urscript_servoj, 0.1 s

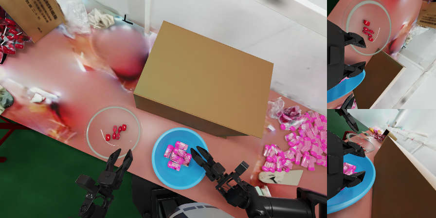R joints -12 -69 85 -142 -68 -33 -39, 288 -75 186, 75 46 -47, 7 -77 -64, 55. L joints 58 23 36 -144 71 37 -4, 301 273 190, 79 -37 -49, -7 -85 52, 54. Camera 350 185 910, 20 -15 -97, -6 -99 14
servoj([-0.2157, -1.2061, 1.4892, -2.4831, -1.1786, -0.5790, -0.6868]) # right
rq_move(104) # right
servoj([1.0091, 0.4040, 0.6200, -2.5183, 1.2439, 0.6426, -0.0697]) # left
rq_move(106) # left

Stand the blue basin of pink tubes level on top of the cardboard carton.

servoj([-0.1894, -1.2384, 1.5018, -2.4843, -1.1693, -0.6121, -0.6645]) # right
servoj([1.0075, 0.4106, 0.5971, -2.5257, 1.2467, 0.6540, -0.0571]) # left
rq_move(102) # left
